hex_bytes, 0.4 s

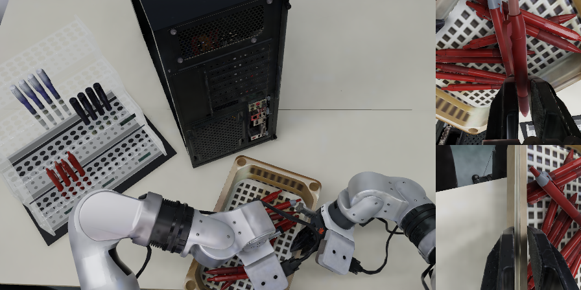R 88 792 189, -58 76 -30, -81 -49 33, 9. L -10 739 187, -7 99 11, -89 -1 -45, 10. Camera 868, -6 89 45, 100 7 0

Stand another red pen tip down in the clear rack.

800800800800800800FFF62C7CE794B018AE2C3FFF
